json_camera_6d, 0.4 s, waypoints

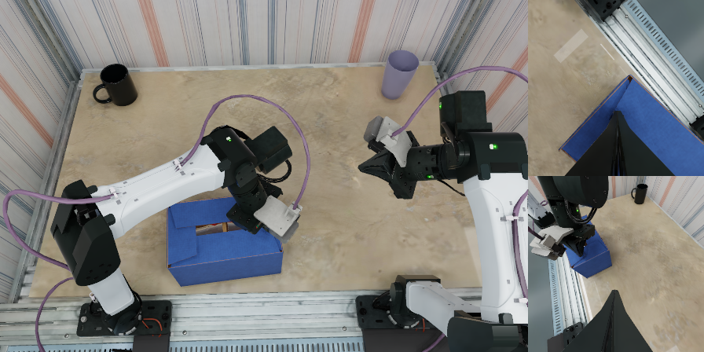R 185 -14 732, -70 6 71, 39 -80 46, 0. L 7 106 821, 31 65 70, -62 70 -37, 0. Camera 936, -1 -50 -87
{"right": {"position": [0.185, -0.014, 0.732], "rotation": [-0.596, -0.603, -0.531, 0.395, -0.795, 0.460], "gripper": 0.000}, "left": {"position": [0.007, 0.106, 0.821], "rotation": [0.724, 0.315, -0.613, -0.616, 0.696, -0.370], "gripper": 0.000}}

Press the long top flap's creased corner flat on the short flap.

{"right": {"position": [0.185, -0.014, 0.732], "rotation": [-0.596, -0.603, -0.530, 0.395, -0.795, 0.460], "gripper": 0.000}, "left": {"position": [-0.004, 0.082, 0.801], "rotation": [0.727, 0.327, -0.604, -0.620, 0.690, -0.373], "gripper": 0.000}}
